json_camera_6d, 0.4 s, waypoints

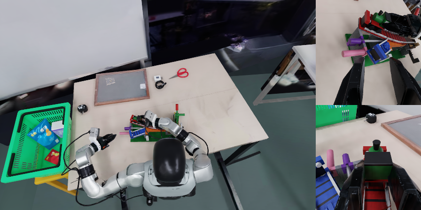R -107 82 1080, -90 -13 41, 33 -82 48, 28. L -239 161 979, 61 -38 69, 74 -4 -67, 29. Camera 1095, -2 -51 -86
{"right": {"position": [-0.107, 0.082, 1.080], "rotation": [-0.272, -0.565, -0.779, 0.328, -0.815, 0.477], "gripper": 0.028}, "left": {"position": [-0.239, 0.161, 0.979], "rotation": [-0.289, -0.922, -0.256, 0.738, -0.045, -0.673], "gripper": 0.029}}

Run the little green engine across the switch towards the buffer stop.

{"right": {"position": [-0.107, 0.084, 1.081], "rotation": [-0.281, -0.572, -0.771, 0.329, -0.812, 0.482], "gripper": 0.043}, "left": {"position": [-0.239, 0.161, 0.979], "rotation": [-0.300, -0.920, -0.251, 0.736, -0.056, -0.674], "gripper": 0.029}}
